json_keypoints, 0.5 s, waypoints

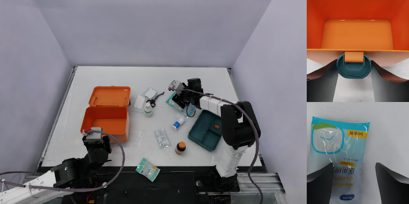R 466 -184 47, 62 38 -68, 74 -56 37, 63. L 185 233 107, 94 1 -33, 1 -100 0, 49. Camera -96 9 839, 56 -2 -83, -2 -100 2
{"right": {"points": [390.8, -229.4, 128.7, 435.0, -160.9, 31.3, 496.5, -207.4, 61.8]}, "left": {"points": [72.2, 232.7, 146.7, 185.6, 198.8, 107.0, 185.2, 267.8, 107.1]}}

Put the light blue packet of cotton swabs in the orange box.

{"right": {"points": [394.1, -231.0, 105.7, 440.0, -166.4, 6.7, 499.8, -212.6, 38.1]}, "left": {"points": [71.9, 233.0, 146.7, 184.4, 219.8, 104.9, 184.6, 245.0, 105.1]}}
